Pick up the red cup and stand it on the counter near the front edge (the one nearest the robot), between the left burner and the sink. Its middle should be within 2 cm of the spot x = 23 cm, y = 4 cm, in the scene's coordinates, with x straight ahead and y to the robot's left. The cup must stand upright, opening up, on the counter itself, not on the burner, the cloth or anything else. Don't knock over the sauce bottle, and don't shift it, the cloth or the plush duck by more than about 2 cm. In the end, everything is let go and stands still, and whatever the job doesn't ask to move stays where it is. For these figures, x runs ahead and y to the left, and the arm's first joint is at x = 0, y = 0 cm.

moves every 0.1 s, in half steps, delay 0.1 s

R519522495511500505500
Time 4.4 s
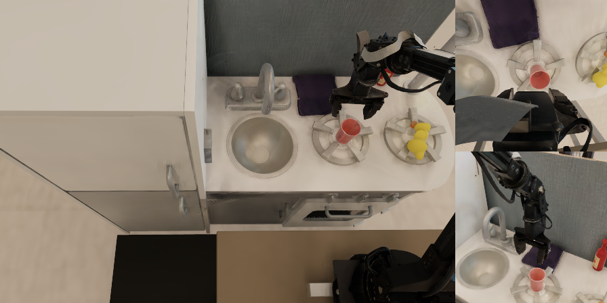C568 R567647333507599488401508509056

R537544493520498510500
R536548487515500509500
R532540489510506506500
R518522494504504505500
R510514492
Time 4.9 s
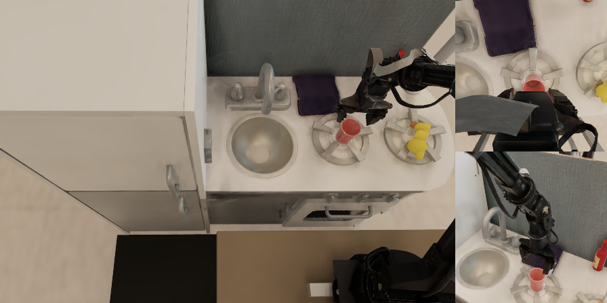C568 R571654333502600502400501508056

R507508497
R506506499
R506506499
R507506497
R506504499
hold
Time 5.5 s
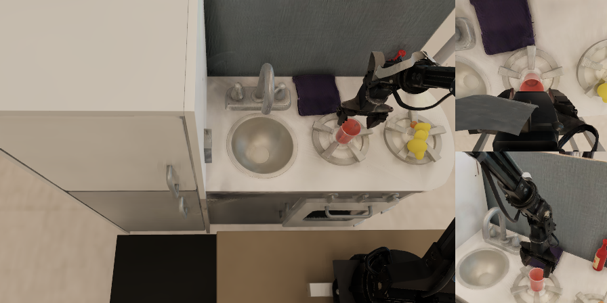C568 R572655332501600501400501509056

hold
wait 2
R500512500
R501524503
R500520500
R499520497
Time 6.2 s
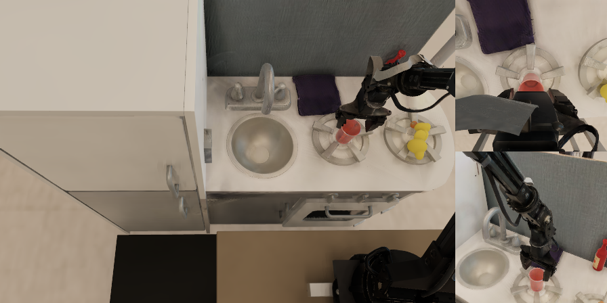C568 R572658331500600500400501509056

R501518503
R499520502
R500516500
R500516500
R499516502
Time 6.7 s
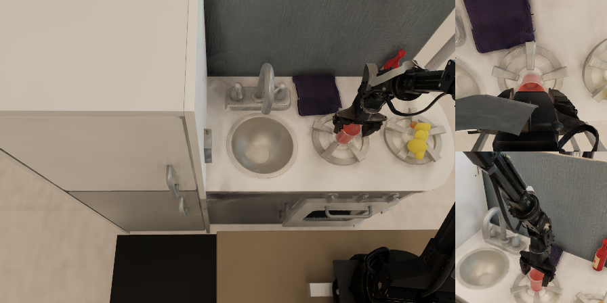C568 R572662331500600499400500509056

R499516502
R501508503
R500502504
R500498504
R500498507
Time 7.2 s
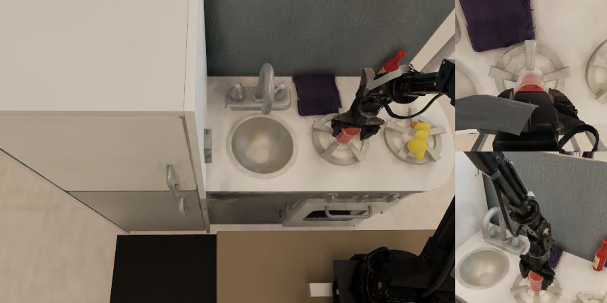C568 R572665330500600498400500509056

R500498504
R500498504
R500500504
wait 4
R500500500500500500474
R500500500500498500474
R501500498500500500485
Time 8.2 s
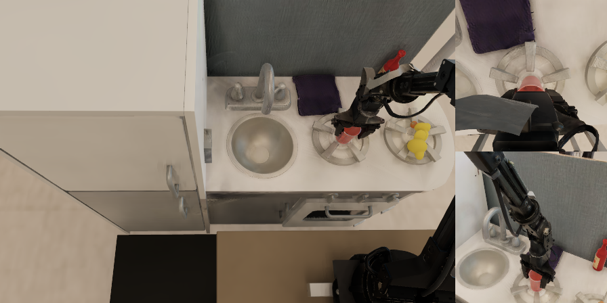C568 R572665331500600499400500509044

R500500500500500500490
R500500500500500500490
R500500500500500500490
R499478497
R497454498
R468452461
R440456430
R423478412
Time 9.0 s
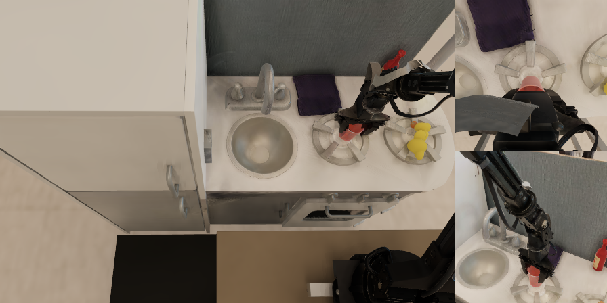C568 R570658327500600500401500511041

R417494421500494500490
R428518430500494500490
R440536437498494499490
R463538461498494499490
R481536477496494500490
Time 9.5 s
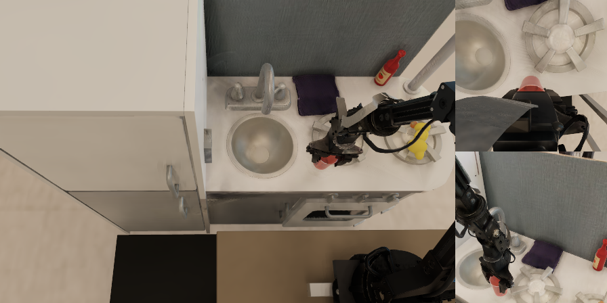C568 R555660312500600503401500511041

R494522487
R496508491
R497502493
R496500495
R496500495
R496500495
R496500495
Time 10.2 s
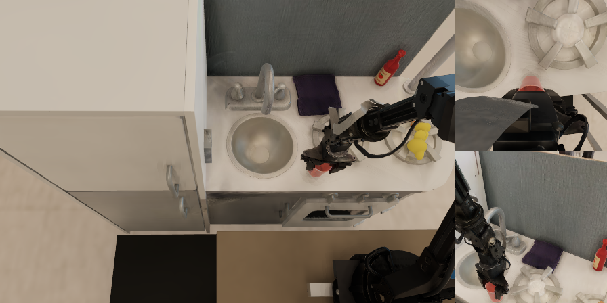C568 R554664310500600502401500510041

R498500496
hold
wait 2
R501508498
R500512500
R499516497
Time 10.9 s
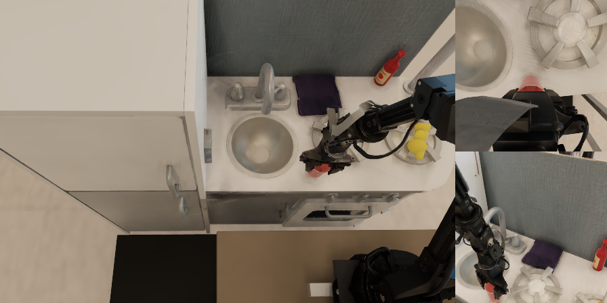C568 R553665310500600501400500510041

R500516500
R500516500
R501512503
R501506503
R500502504
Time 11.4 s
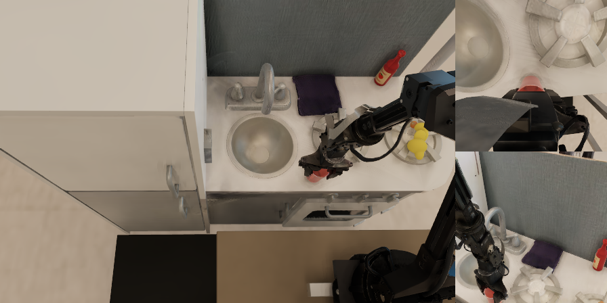C568 R554668309501600500400501509041

R500500504
hold
R499502502500500500516
R501500503500500500516
R499500502500500500511
hold
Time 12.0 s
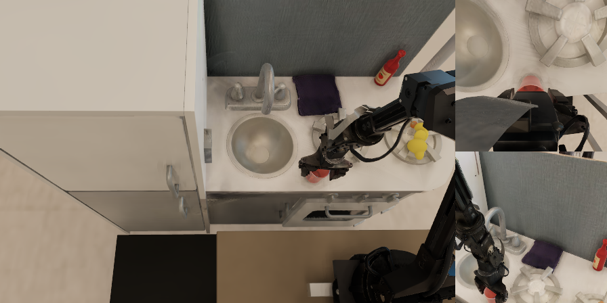C568 R554668308501600500400501509055

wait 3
R500476500
R500450500
R500420504
R500402504
R501434503
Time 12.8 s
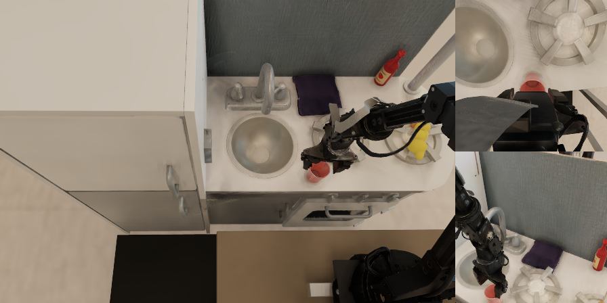C568 R553658309500600500400500510055

R501474503
R504496498
R503498495
R503500495
R502500497
R502500497
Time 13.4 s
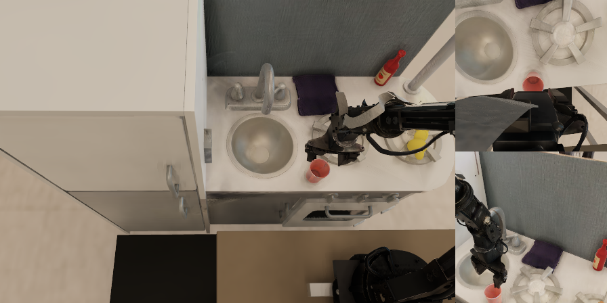C568 R553652310499600503400499510055

hold
hold
hold
hold
hold
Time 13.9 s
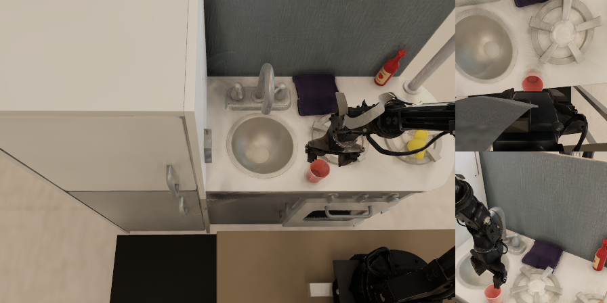C568 R553652310500600502400500509055

hold
hold
hold
hold
hold
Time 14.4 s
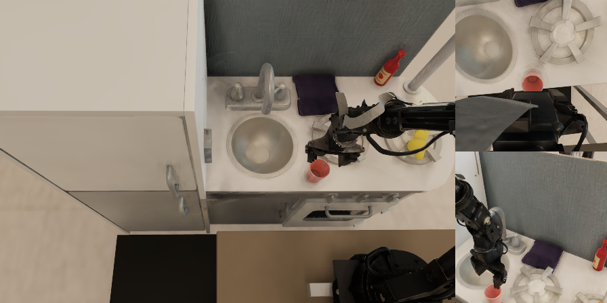C568 R553652310500600502400500509055

hold
hold
hold
hold
hold
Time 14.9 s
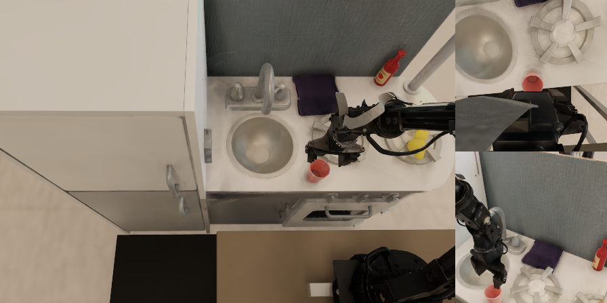C568 R553652310500600502400500509055

done
